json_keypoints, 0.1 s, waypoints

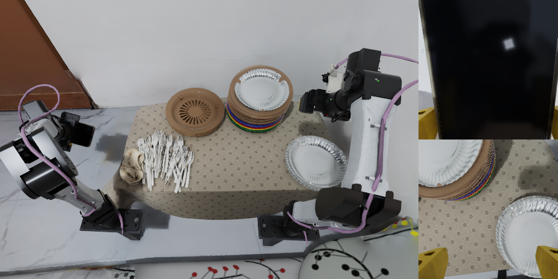R 285 -344 628, 49 6 -87, -9 -99 -12, 72. L 308 524 408, 53 19 -83, 84 -22 49, 86. Camera -172 -28 1167, 53 1 -85, 4 -100 1
{"right": {"points": [227.0, -351.8, 732.5, 289.7, -299.1, 633.6, 281.2, -389.7, 622.4]}, "left": {"points": [244.1, 501.0, 507.7, 352.4, 512.3, 434.3, 262.7, 535.6, 382.5]}}

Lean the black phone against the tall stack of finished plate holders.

{"right": {"points": [232.3, -348.9, 723.5, 294.6, -290.8, 628.4, 279.4, -373.8, 607.5]}, "left": {"points": [241.0, 472.0, 537.0, 351.4, 483.2, 474.2, 286.1, 505.5, 422.6]}}
